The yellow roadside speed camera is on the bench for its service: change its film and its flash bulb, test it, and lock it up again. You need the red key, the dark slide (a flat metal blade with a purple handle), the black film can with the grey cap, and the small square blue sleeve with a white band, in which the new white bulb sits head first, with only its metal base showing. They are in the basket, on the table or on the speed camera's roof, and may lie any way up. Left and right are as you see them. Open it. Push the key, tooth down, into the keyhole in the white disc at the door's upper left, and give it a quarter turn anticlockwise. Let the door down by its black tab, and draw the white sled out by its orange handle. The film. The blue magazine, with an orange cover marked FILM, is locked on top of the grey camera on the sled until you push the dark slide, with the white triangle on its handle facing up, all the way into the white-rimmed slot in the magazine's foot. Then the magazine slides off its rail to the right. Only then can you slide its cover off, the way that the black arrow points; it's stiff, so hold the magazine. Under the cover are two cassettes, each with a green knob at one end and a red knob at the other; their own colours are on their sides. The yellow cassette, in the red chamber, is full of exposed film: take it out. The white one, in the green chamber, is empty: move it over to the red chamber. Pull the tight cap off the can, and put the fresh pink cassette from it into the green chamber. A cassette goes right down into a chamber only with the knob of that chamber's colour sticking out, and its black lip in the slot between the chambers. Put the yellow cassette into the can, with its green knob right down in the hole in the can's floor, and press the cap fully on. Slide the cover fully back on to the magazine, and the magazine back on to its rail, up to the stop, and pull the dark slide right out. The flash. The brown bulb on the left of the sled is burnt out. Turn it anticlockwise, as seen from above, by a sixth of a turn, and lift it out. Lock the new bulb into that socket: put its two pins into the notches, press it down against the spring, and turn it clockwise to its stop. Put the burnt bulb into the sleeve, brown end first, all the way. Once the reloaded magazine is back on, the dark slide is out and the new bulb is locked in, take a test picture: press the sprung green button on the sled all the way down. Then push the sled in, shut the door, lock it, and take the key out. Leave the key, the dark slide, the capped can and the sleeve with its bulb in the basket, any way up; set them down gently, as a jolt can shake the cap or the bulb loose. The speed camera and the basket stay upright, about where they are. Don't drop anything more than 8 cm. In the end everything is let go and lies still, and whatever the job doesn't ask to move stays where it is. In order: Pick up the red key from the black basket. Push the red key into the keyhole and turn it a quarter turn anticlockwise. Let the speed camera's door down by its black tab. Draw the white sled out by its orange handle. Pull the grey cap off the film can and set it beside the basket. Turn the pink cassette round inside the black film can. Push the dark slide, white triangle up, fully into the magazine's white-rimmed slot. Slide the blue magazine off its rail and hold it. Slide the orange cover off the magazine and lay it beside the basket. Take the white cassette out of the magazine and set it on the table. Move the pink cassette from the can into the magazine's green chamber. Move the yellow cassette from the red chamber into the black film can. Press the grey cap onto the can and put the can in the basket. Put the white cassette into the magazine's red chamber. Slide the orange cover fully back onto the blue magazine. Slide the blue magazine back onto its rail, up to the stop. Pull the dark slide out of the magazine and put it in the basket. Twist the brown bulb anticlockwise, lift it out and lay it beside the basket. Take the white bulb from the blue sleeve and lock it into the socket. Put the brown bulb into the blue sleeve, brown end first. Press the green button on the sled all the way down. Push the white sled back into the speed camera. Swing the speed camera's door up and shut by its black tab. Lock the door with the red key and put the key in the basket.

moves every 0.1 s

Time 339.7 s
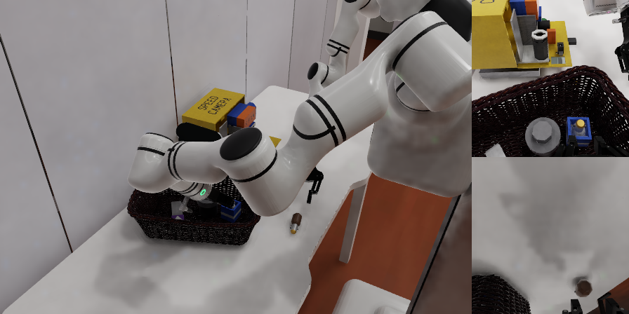C535 R540670447479565427596500472035e578569522 L495662436532577555587500451027e506578359

hold
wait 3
L502501502
L503503504
L503503504
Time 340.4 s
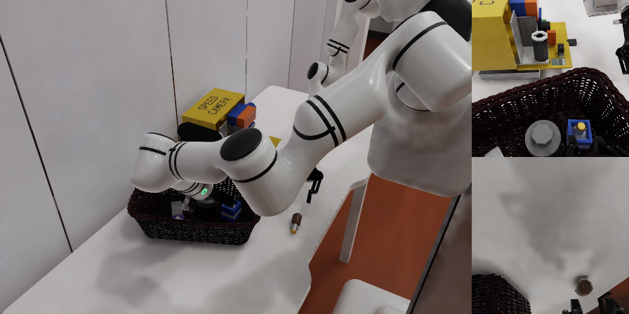C535 R540670447479564427596500472035e578569522 L495662437532577556587500451027e507578360

L503504504
L503504505
L503503505
L503503504
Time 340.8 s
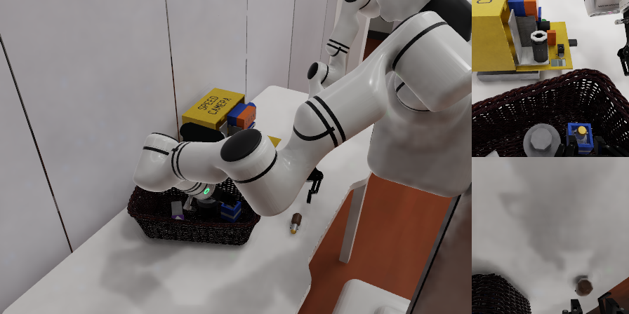C535 R540670447479564427596500472035e578569522 L496663439532577556587500451027e507579361

L503503505
L503503504501500500500
L503503505
L503504505
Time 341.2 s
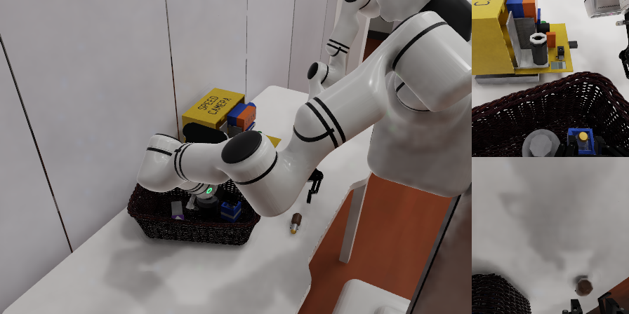C535 R540670447479564427596500472035e578569522 L497664441532576557587500451027e507580361

L503504504
L502504502
L502504503
L502505503
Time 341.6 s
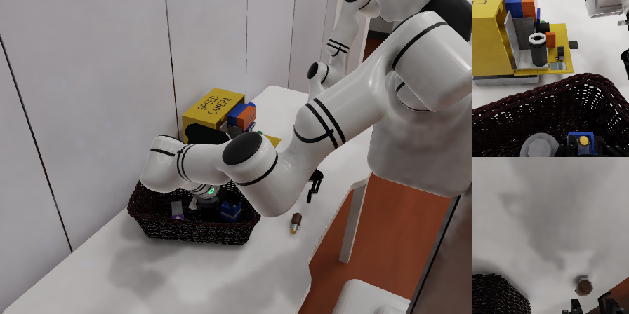C535 R540670447479564427596500472035e578569522 L498665443532576557587500451027e507581362

L501505502
L501505502
L502504502
L501503501499500500474
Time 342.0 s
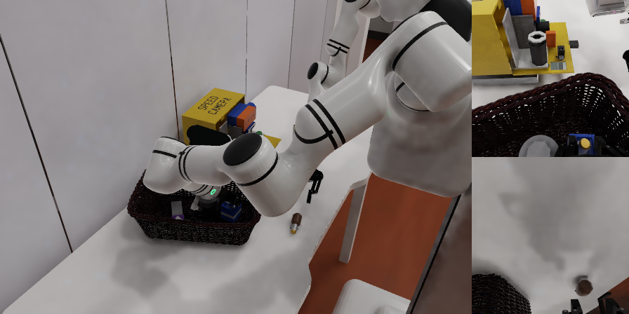C535 R540670447479564427596500472035e578569522 L499667444532576557587500451023e508582363

L500502500499500500474
L500501500500500501482
L500501499500500501482
L499501498500500500482
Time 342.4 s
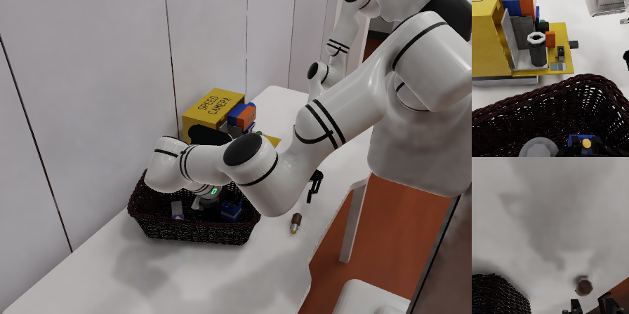C535 R540670447479564427596500472035e578569522 L499667444532576557587501451020e508582363

L499501498
hold
hold
hold
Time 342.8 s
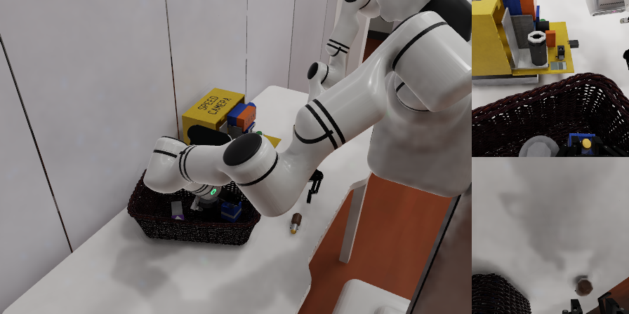C535 R540670447479564427596500472035e578569522 L499667444532576557587500451020e508582363

hold
L500500500500500500514
L500500500500500500507
hold
hold
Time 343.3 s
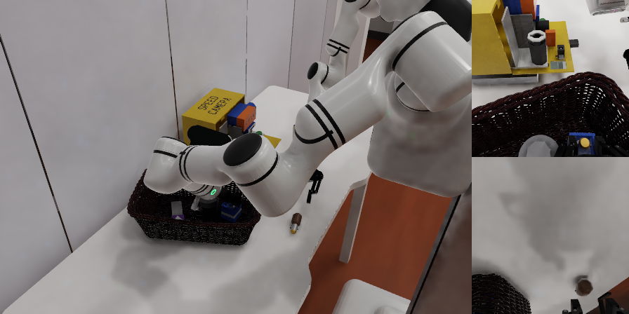C535 R540670447479564427596500472035e578569522 L499667444532576556587500451027e508582363

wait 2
L496492492
L491484485
L488484482501500500500
L490489484502500499500
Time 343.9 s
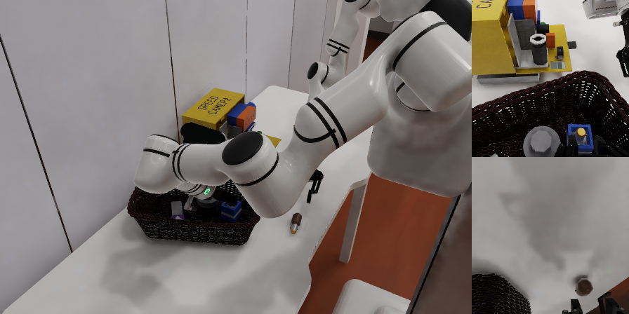C535 R540670447479564427596500472035e578569522 L496663440532576557587501450027e507580360

L493493487
L494493490502499498500
L495494493
L497497495
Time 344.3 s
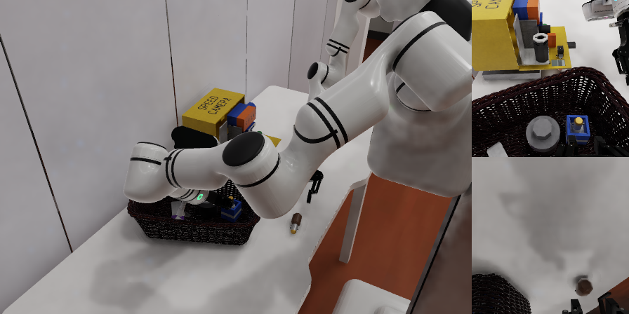C535 R540670447479564427596500472035e578569522 L494660435533574559587500451027e507579359

L500500501503500499500
L501503503505500498500
L504505504505500496500
L504504506505500496500
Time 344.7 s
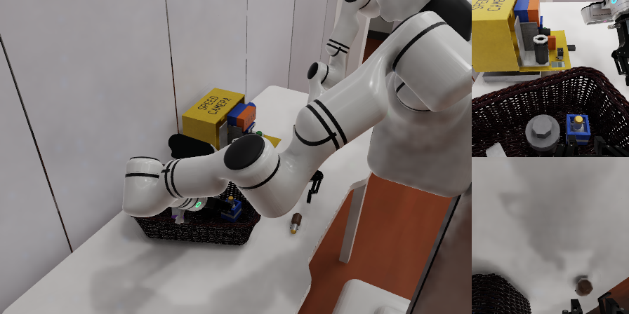C535 R540670447479564427596500472035e578569522 L494662435535570563587500451027e508582362

L503502507505500497500
L503500505503501498500
L502499503
L500498503
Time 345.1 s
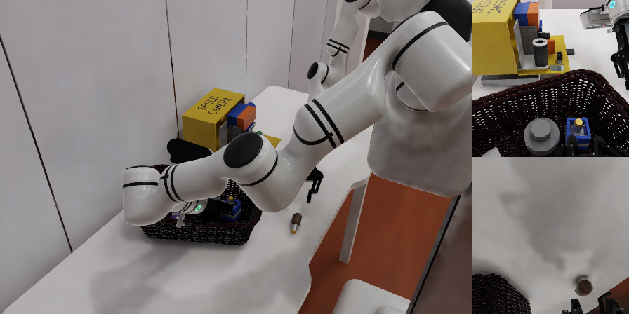C535 R540670447479564427596500472035e578569522 L495663436537567565587500451027e508583365

L500499502
L500499502
L500499502
L500499502
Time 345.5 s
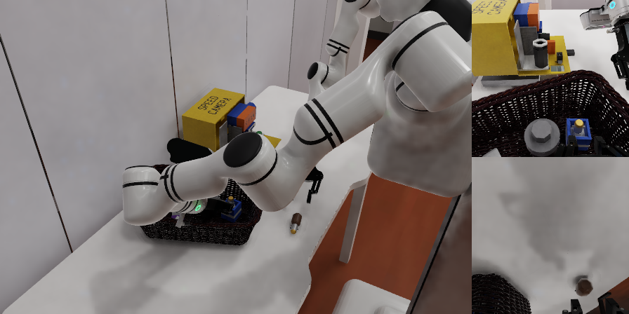C535 R540670447479564427596500472035e578569522 L495663436537567565587500450027e508583366

hold
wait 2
L501501503
L502502505
L502502505500500499500
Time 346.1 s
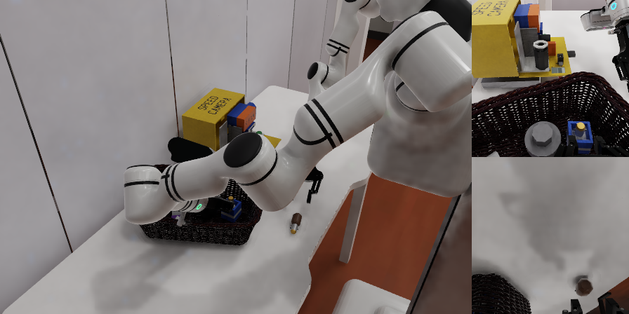C535 R540670447479564427596500472035e578569522 L495663437537566565587500451027e508584366

L503502504
L504502505500500499500
L503503505
L502504504500499499500
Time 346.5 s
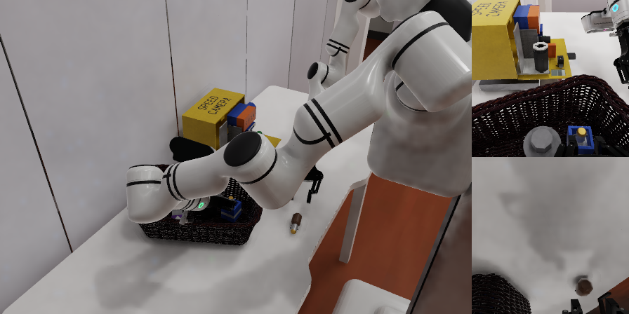C535 R540670447479564427596500472035e578569522 L496663439538565565587499451027e508584368

L503503505
L503503504
L503503504
L503504504e500502506
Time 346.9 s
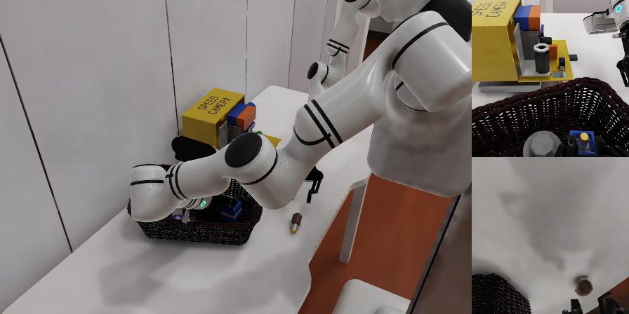C535 R540670447479564427596500472035e578569522 L497664442538565566587499451027e508585368

L503503503
L503504502
L503505502
L503505502
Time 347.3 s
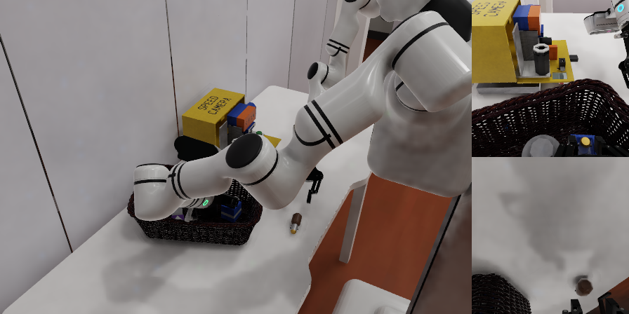C535 R540670447479564427596500472035e578569522 L498665443538565566587499451027e508586369

L503505502
L503505502
L502505502
L501504501500500499474e499501507
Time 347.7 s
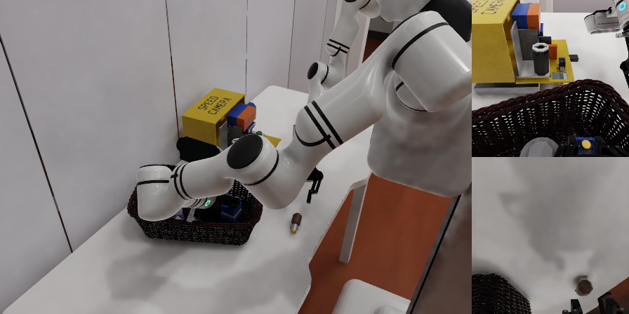C535 R540670447479564427596500472035e578569522 L499666445538565566587499451024e509586370

L501502500500501499474
L501500500500501500481
L501500500500500500481
L500501499499500500481
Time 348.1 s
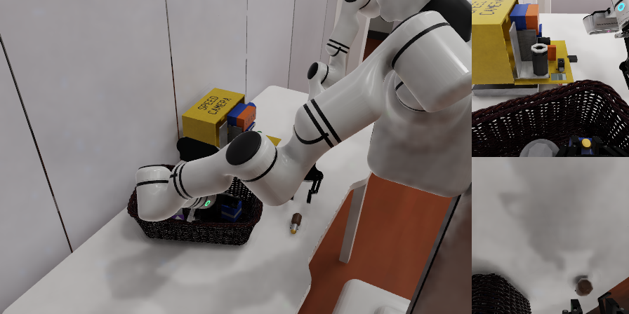C535 R540670447479564427596500472035e578569522 L499666445539564566587498451020e509586372

L499502498
hold
hold
hold
L500500499500500500514
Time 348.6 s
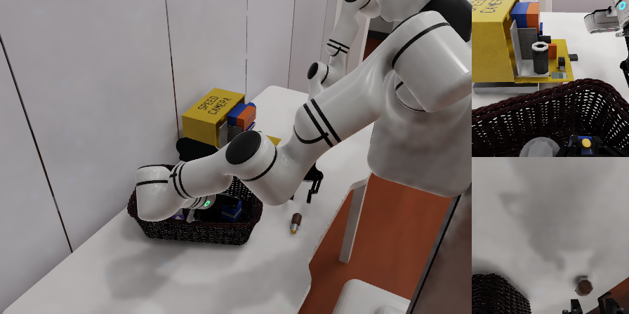C535 R540670447479564427596500472035e578569522 L499667445539565566587498451021e508586372

L500500499500500500506
hold
hold
hold
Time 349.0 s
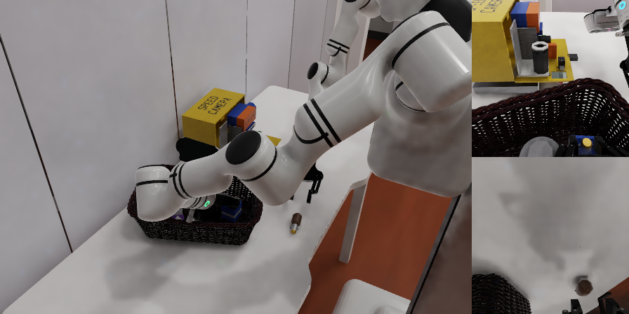C535 R540670447479564427596500472035e578569522 L499667445539565566587498451027e508586371

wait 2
L495494491
L490487482
L486486479498499501500
L487489481497500502500
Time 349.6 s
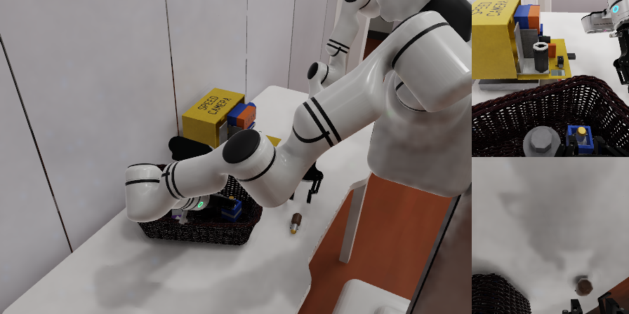C535 R540670447479564427596500472035e578569522 L495662438538566565587498451027e507583368

L489492484496500502500
L493496489497500501500
L497494496493500504500
L500491500487500507500
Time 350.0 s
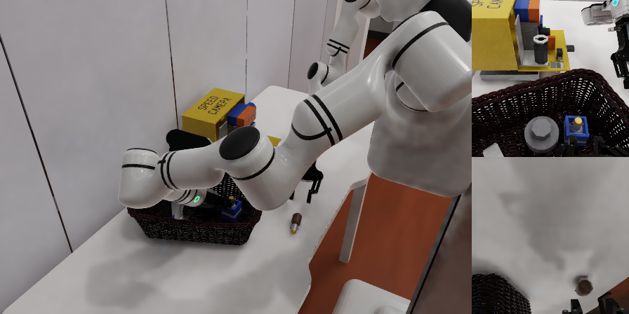C535 R540669447479564427596500472035e578569522 L495660435536573558587496451027e506579363

L498494502490501508500
L496502500493500506500
L500504503495500504500
L501503506496500504500
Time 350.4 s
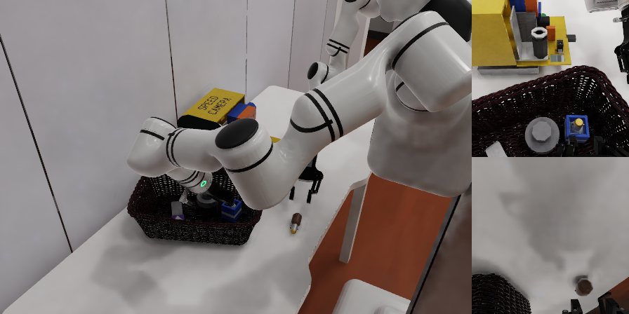C535 R540669447479564427596500472035e578569522 L495660436531581550587497451026e505575360

L501504505496500504500
L500502504498500503500
L499500502
hold
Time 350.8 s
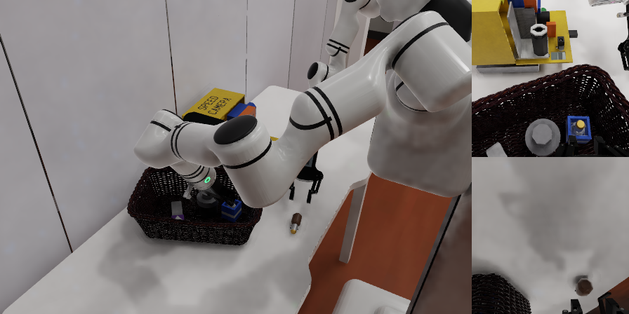C535 R540669447479564427596500472035e578569522 L495661437528583548587499451026e504574360

hold
hold
L500502503
L502504505
L503503505
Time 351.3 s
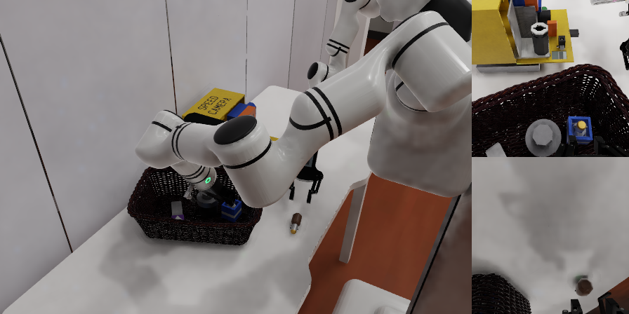C535 R540669447479564427596500472035e578569522 L495662438528583548587499451026e504574360

L503503505499500501500
L503503506
L503502506
L503503505
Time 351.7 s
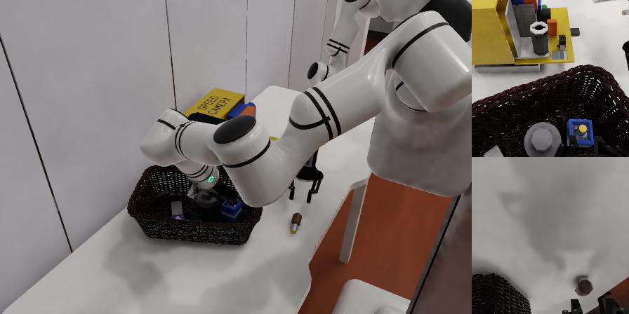C535 R540669447479564427596500472035e578569522 L496663440527584547587499451026e504575361

L504504506
L504503506
L503503506
L503503506
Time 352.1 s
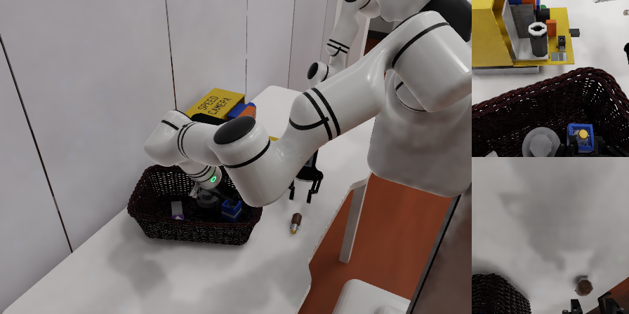C535 R540669447479564427596500472035e578569522 L497664441527584547587499451026e504576362

L503503506
L502503505
L502504504
L502505504
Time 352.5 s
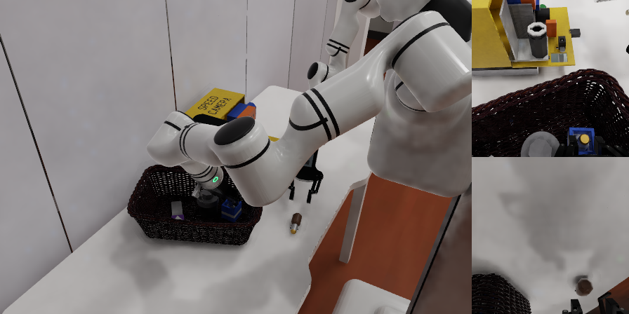C535 R540669447479564427596500472035e578569522 L498666443527584547587499451026e504577363

L502504504
L502504504
L502504503
L501503502500500501474
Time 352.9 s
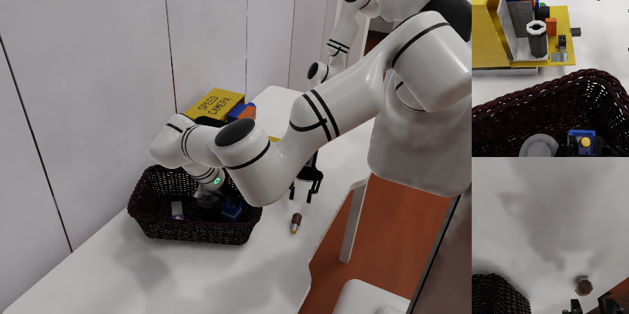C535 R540669447479564427596500472035e578569522 L499667444527584547587499451026e505578364

L500501502500500501474
L501500501500500500481
L500500500500500500481
L500500500500500500481
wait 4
L500500500500500500514
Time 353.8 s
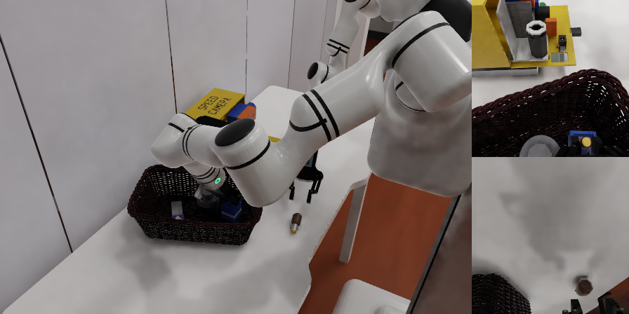C535 R540669447479564427596500472035e578569522 L499667444526584547587500451021e505578364

L500500500500500500506
hold
hold
hold
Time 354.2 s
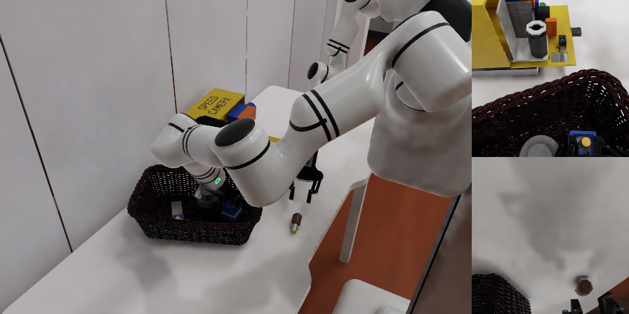C535 R540669447479564427596500472035e579569523 L499667444526584547587500451027e505577364

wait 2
R508500513 L496492494
R516500525 L493484487
R515502525 L492485488
R515501524 L492486486498500501500
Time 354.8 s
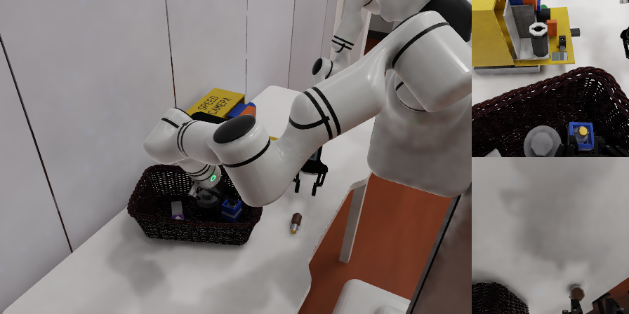C535 R545669454479564426596500472035e583568527 L497663440526585546587500451027e504574361

R517500527 L492483484495500503500
R514502526 L491486487495500503500
R506501512 L494492494491501505500
R502501502 L498494498485500508500
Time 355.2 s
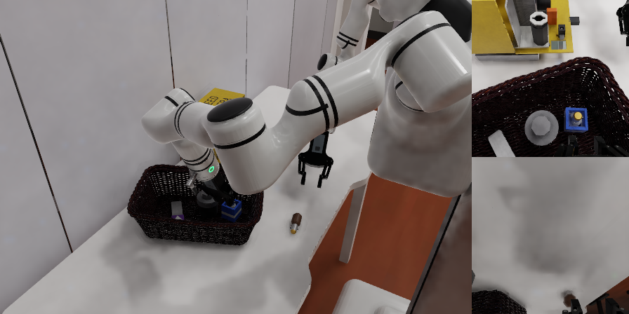C535 R549669461479564427596500472035e587567530 L495659435522591535588497453027e501567362

L500490506485502510500
L499491508485503510500
L503492511484503510500
L507491516484503509500
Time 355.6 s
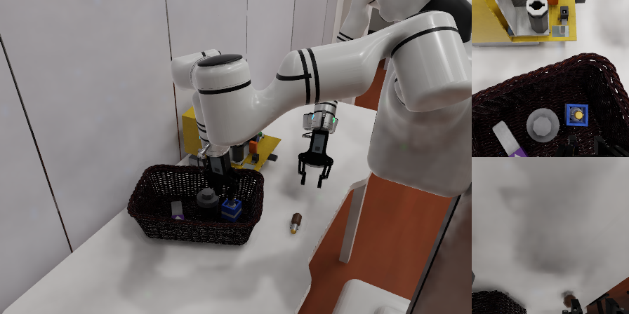C535 R549670461479564427596500472035e587567530 L495656437509599512588497453027e497559377

L509492519484503509500
L509494519485502509500
L508497513491502505500
L507499510490502505500
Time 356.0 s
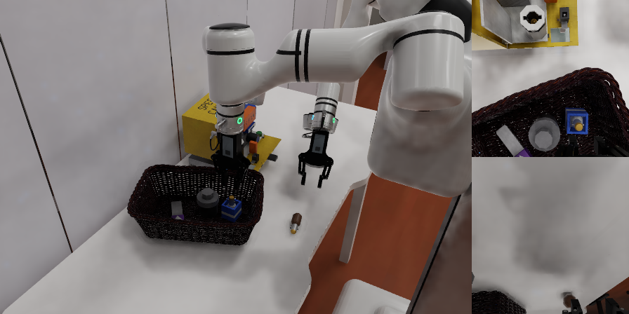C535 R549670461479564427596500472035e587567530 L498654443500600496588498452027e499556395

L505500507486500508500
L509499511492502505500
L507502506491503506500
L502503502486501509500
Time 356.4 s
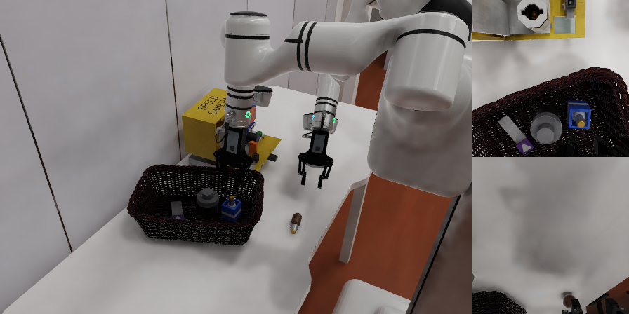C535 R549670461479564427596500472035e587567530 L498654444488597477588499453027e506557412

L507505505489502507500
L506507502493502504500
L501507498494501503500
L501507499494501503500
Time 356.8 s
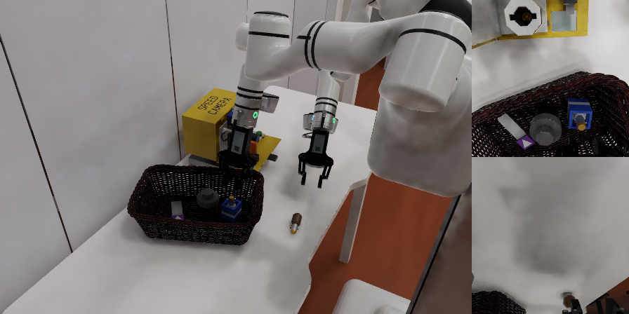C535 R549670461479564427596500472035e587567530 L499657445482593468588500452027e514560422

L503506500495501503500
L503503500497501501500
L502501500
hold
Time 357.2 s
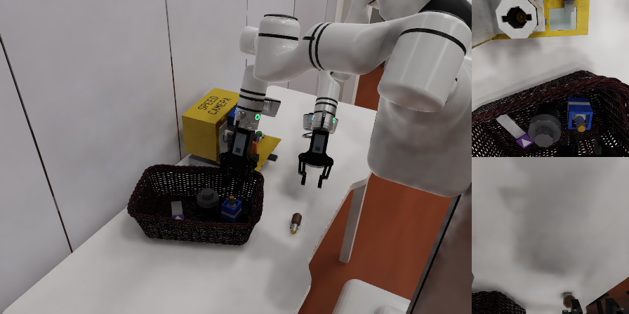C535 R549670461479564427596500472035e587567530 L499658444480591464588500452027e518562425

hold
hold
L501503500
L501506500500501500500
L500506500
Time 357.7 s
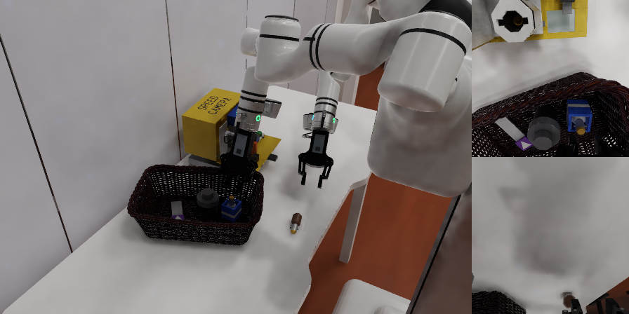C535 R549670461479564427596500472035e587567530 L499659445480591464587500451027e518563426

L500506499499500501500
L499507500498500501500
L501507501
L501507501
